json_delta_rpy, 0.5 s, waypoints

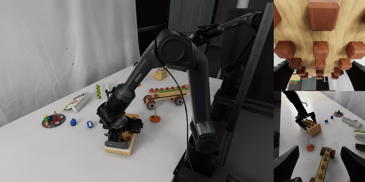R 246 -37 247, 29 85 -43, 93 -36 -7, 81. L 295 300 47, 26 -61 -75, 92 39 0, 95. Camera -47 715 497, 50 -73 -47, -83 -56 0

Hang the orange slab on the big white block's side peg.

{"right": {"position": {"x": 0.1, "y": 0.1, "z": 0.0}, "rotation": {"roll": 0.1, "pitch": 0.1, "yaw": 0.1}, "grip": 0.82}, "left": {"position": {"x": 1.9, "y": 0.1, "z": -1.6}, "rotation": {"roll": 0.2, "pitch": -0.4, "yaw": 0.7}, "grip": 0.59}}
